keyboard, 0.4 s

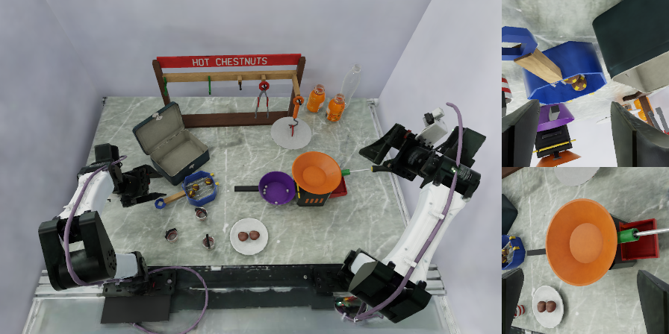R 347 645 430, -30 54 79, 85 52 -4, 88. L -264 855 445, 29 89 34, -23 -28 93, 55. Camera 953, 3 85 52, 100 -3 0

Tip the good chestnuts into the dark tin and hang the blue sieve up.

L> d5 f5 s6 k5 q5 l3
